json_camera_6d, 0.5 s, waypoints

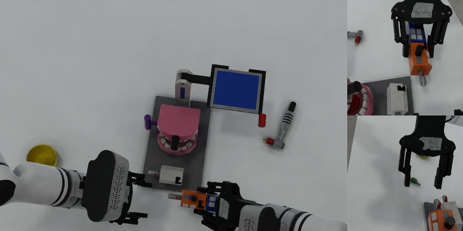R 53 152 941, -66 -10 74, 15 -99 0, 28. L -57 150 946, 55 21 81, -14 98 -16, 43. Camera 1029, 0 -33 -94
{"right": {"position": [0.053, 0.152, 0.941], "rotation": [-0.735, -0.111, -0.669, 0.148, -0.989, 0.002], "gripper": 0.028}, "left": {"position": [-0.057, 0.150, 0.946], "rotation": [0.821, 0.026, -0.570, -0.141, 0.977, -0.159], "gripper": 0.043}}

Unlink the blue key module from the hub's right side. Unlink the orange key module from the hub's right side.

{"right": {"position": [0.000, 0.173, 0.966], "rotation": [-0.740, -0.252, -0.624, 0.138, -0.964, 0.226], "gripper": 0.000}, "left": {"position": [-0.081, 0.172, 0.934], "rotation": [0.869, -0.057, -0.491, -0.129, 0.933, -0.336], "gripper": 0.042}}
